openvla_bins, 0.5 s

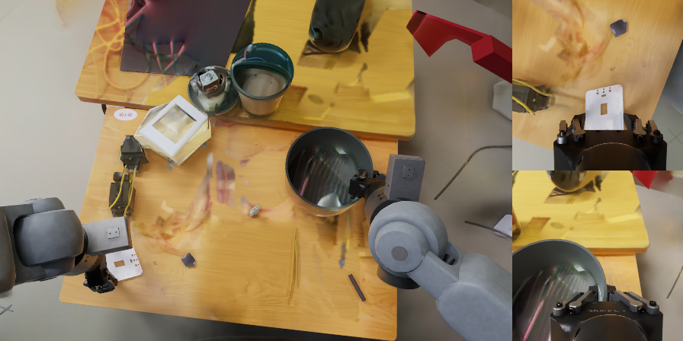R 207 2 842, 4 -29 96, 100 10 -1, 11. L -266 175 821, -1 31 95, 22 93 -30, 61. Camera 850, 2 -32 -95

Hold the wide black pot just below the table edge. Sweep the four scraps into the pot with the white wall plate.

146 128 110 129 116 131 0 130 122 111 128 130 127 102
